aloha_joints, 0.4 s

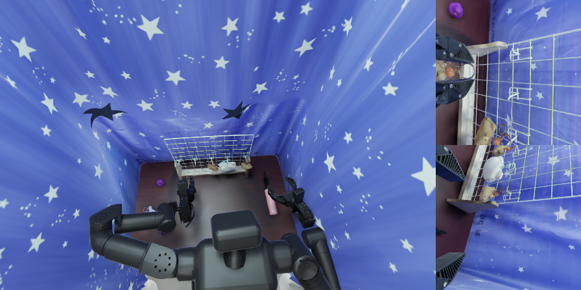R joints 50 -26 -33 -151 -38 30 14, 371 -276 255, 87 35 -34, 37 -93 0, 108. L joints -92 72 -133 -147 84 -17 75, 406 216 222, 84 6 -54, 7 -100 0, 29. Camera 7 35 1316, 49 0 -87, -5 -100 -2
[-1.598, 1.253, -2.321, -2.560, 1.465, -0.290, 1.306, 0.27, 0.870, -0.461, -0.575, -2.628, -0.666, 0.525, 0.246, 1.00]

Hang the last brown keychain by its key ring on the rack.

[-1.592, 1.373, -2.349, -2.473, 1.256, -0.343, 1.177, 0.14, 0.870, -0.461, -0.575, -2.628, -0.666, 0.525, 0.246, 1.00]
